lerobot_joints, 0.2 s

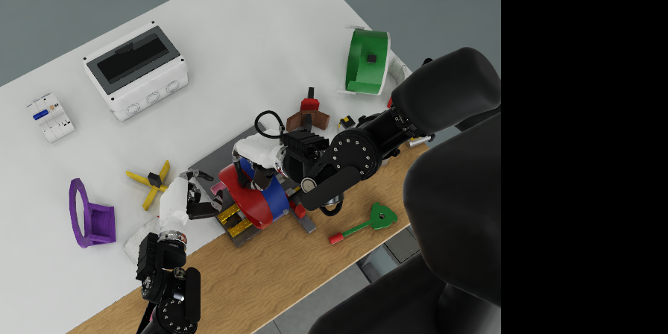R joints 110 7 -41 87 9 -37 -30, 402 26 180, -10 73 -67, 99 13 0, 14, tips -110 118 150, -123 159 165, -106 114 121, -122 112 104, -143 110 95. L joints -26 9 -43 -57 83 4 -9, 449 67 110, 5 -98 -18, 100 5 0, 26, tips 48 113 187, 51 175 197, 52 125 145, 71 130 131, 93 133 126. Camera 27 244 1173, 36 -22 -91, -52 -85 0
{"right_j1.pos": 110.3, "right_j2.pos": 6.6, "right_j3.pos": -40.9, "right_j4.pos": 86.8, "right_j5.pos": 9.5, "right_j6.pos": -37.1, "right_j7.pos": -29.6, "right_grip.pos": 15, "right_thumb_x.pos": -109.6, "right_thumb_y.pos": 117.7, "right_thumb_z.pos": 150.4, "right_index_x.pos": -122.6, "right_index_y.pos": 158.7, "right_index_z.pos": 165.5, "right_middle_x.pos": -106.3, "right_middle_y.pos": 114.0, "right_middle_z.pos": 121.1, "right_ring_x.pos": -122.0, "right_ring_y.pos": 112.1, "right_ring_z.pos": 104.1, "right_little_x.pos": -143.3, "right_little_y.pos": 110.0, "right_little_z.pos": 95.2, "left_j1.pos": -25.8, "left_j2.pos": 9.1, "left_j3.pos": -42.8, "left_j4.pos": -57.0, "left_j5.pos": 82.9, "left_j6.pos": 3.6, "left_j7.pos": -8.8, "left_grip.pos": 27, "left_thumb_x.pos": 48.2, "left_thumb_y.pos": 113.3, "left_thumb_z.pos": 186.5, "left_index_x.pos": 51.3, "left_index_y.pos": 175.2, "left_index_z.pos": 197.2, "left_middle_x.pos": 52.4, "left_middle_y.pos": 124.8, "left_middle_z.pos": 144.7, "left_ring_x.pos": 70.6, "left_ring_y.pos": 129.6, "left_ring_z.pos": 131.2, "left_little_x.pos": 92.7, "left_little_y.pos": 133.1, "left_little_z.pos": 125.7}

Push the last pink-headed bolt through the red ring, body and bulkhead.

{"right_j1.pos": 110.3, "right_j2.pos": 6.6, "right_j3.pos": -40.9, "right_j4.pos": 86.8, "right_j5.pos": 9.5, "right_j6.pos": -37.1, "right_j7.pos": -29.6, "right_grip.pos": 0, "right_thumb_x.pos": -110.0, "right_thumb_y.pos": 117.0, "right_thumb_z.pos": 150.5, "right_index_x.pos": -122.5, "right_index_y.pos": 158.6, "right_index_z.pos": 165.5, "right_middle_x.pos": -106.3, "right_middle_y.pos": 114.0, "right_middle_z.pos": 121.1, "right_ring_x.pos": -122.0, "right_ring_y.pos": 112.1, "right_ring_z.pos": 104.1, "right_little_x.pos": -143.3, "right_little_y.pos": 110.0, "right_little_z.pos": 95.2, "left_j1.pos": -22.0, "left_j2.pos": 16.2, "left_j3.pos": -43.8, "left_j4.pos": -68.4, "left_j5.pos": 83.1, "left_j6.pos": 4.4, "left_j7.pos": -3.7, "left_grip.pos": 33, "left_thumb_x.pos": 48.2, "left_thumb_y.pos": 113.7, "left_thumb_z.pos": 186.5, "left_index_x.pos": 51.3, "left_index_y.pos": 174.6, "left_index_z.pos": 197.2, "left_middle_x.pos": 52.4, "left_middle_y.pos": 124.8, "left_middle_z.pos": 144.7, "left_ring_x.pos": 70.6, "left_ring_y.pos": 129.6, "left_ring_z.pos": 131.2, "left_little_x.pos": 92.7, "left_little_y.pos": 133.1, "left_little_z.pos": 125.7}
